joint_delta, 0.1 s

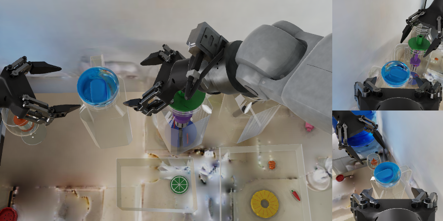R joints -87 -70 47 114 121 1 -28, 463 16 294, 25 66 -70, 94 -35 1, 89. L joints 92 21 -61 -115 -84 25 29, 455 140 298, 37 -70 -61, -88 -47 0, 89. Camera 115 -36 962, 40 -1 -92, -2 -100 0

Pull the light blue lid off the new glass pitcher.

R418511513521485607568500 L486508518500495493498500
